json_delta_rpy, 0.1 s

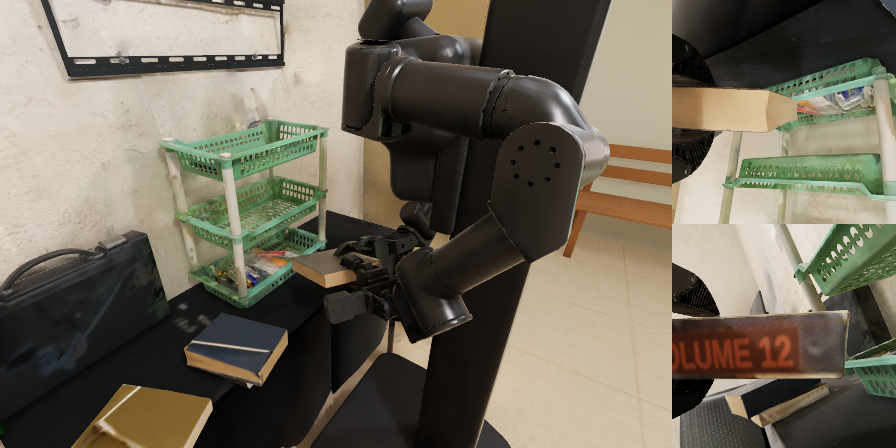R 150 86 160, 34 94 4, -33 16 -93, 40. L 77 160 197, 81 -48 -33, 29 -16 94, 39. Camera -294 745 680, 51 -73 -45, -82 -57 0

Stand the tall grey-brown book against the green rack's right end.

{"right": {"position": {"x": 0.5, "y": 0.4, "z": 1.3}, "grip": 0.00}, "left": {"position": {"x": -1.5, "y": 0.0, "z": -0.7}, "rotation": {"roll": 0.1, "pitch": 0.1, "yaw": -0.4}, "grip": 0.63}}
